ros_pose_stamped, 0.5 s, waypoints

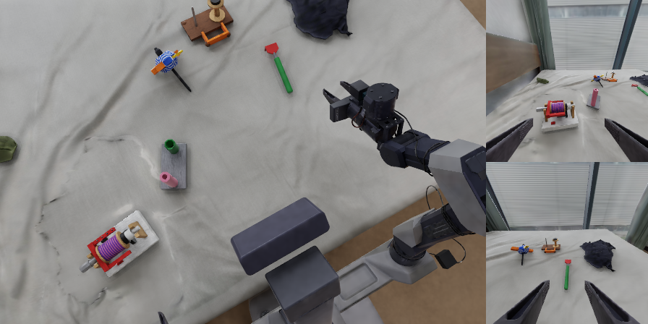R 418 -358 303, 86 -5 -51, -7 -100 -2, 48. L 150 329 290, 92 -3 -39, -2 -100 1, 95. Camera 222 29 1070, 19 -11 -98, -50 -87 0
right_pose: {position: {x: 0.4180, y: -0.3579, z: 0.3025}, orientation: {x: 0.869, y: -0.037, z: 0.493, w: 0.009}}
right_gripper: {position: 0.0480}
left_pose: {position: {x: 0.1502, y: 0.3291, z: 0.2897}, orientation: {x: 0.834, y: -0.008, z: 0.552, w: 0.010}}
left_gripper: {position: 0.0946}

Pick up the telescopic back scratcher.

right_pose: {position: {x: 0.4696, y: -0.3603, z: 0.2484}, orientation: {x: 0.878, y: -0.046, z: 0.476, w: 0.015}}
right_gripper: {position: 0.0478}
